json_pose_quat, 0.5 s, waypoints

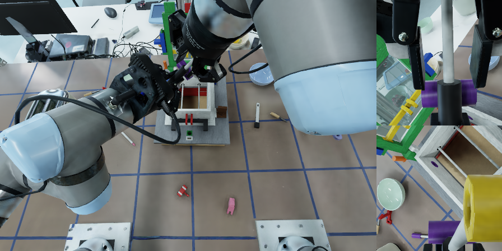R 459 -12 501, 34 31 -89, -67 -57 -46, 36. L 466 17 453, 72 -51 -47, -69 -56 -46, 19. Camera 182 -28 795, 41 4 -91, -2 -100 -6
{"right": {"position": [0.459, -0.012, 0.501], "rotation": [0.219, -0.882, 0.406, -0.094], "gripper": 0.036}, "left": {"position": [0.466, 0.017, 0.453], "rotation": [0.016, 0.718, -0.468, 0.514], "gripper": 0.019}}

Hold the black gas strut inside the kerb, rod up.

{"right": {"position": [0.462, -0.010, 0.493], "rotation": [0.218, -0.882, 0.406, -0.094]}, "left": {"position": [0.466, 0.017, 0.454], "rotation": [0.016, 0.718, -0.468, 0.515], "gripper": 0.000}}
